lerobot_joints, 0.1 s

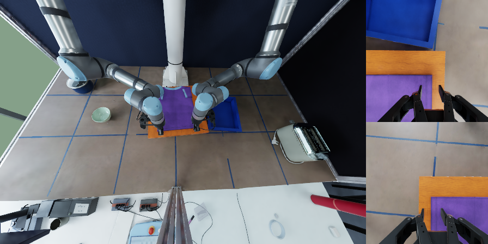R joints 44 -37 73 -92 118 141, 603 -103 127, 0 0 -100, -100 -8 0, 50. L joints -44 -140 -78 -90 -119 -152, 583 131 124, 0 0 -100, 100 7 0, 50. Camera 861 -1 815, -41 7 -91, 5 100 5
{"right_j1.pos": 44.3, "right_j2.pos": -36.7, "right_j3.pos": 73.1, "right_j4.pos": -91.7, "right_j5.pos": 118.3, "right_j6.pos": 140.9, "right_grip.pos": 57, "left_j1.pos": -44.5, "left_j2.pos": -139.6, "left_j3.pos": -77.7, "left_j4.pos": -90.3, "left_j5.pos": -119.4, "left_j6.pos": -151.5, "left_grip.pos": 57}

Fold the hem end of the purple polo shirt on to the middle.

{"right_j1.pos": 44.0, "right_j2.pos": -36.9, "right_j3.pos": 72.7, "right_j4.pos": -91.2, "right_j5.pos": 118.2, "right_j6.pos": 141.0, "right_grip.pos": 57, "left_j1.pos": -44.3, "left_j2.pos": -139.5, "left_j3.pos": -77.2, "left_j4.pos": -91.0, "left_j5.pos": -119.4, "left_j6.pos": -151.7, "left_grip.pos": 57}
